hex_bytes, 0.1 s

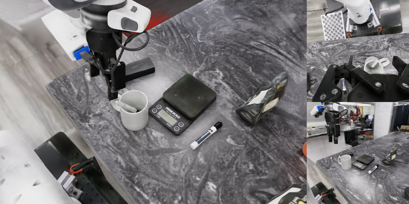R -115 545 422, -11 97 -23, -55 14 83, 87. Camera 779, 0 82 57, 100 0 0

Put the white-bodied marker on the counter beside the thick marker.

7998348507B9847849000
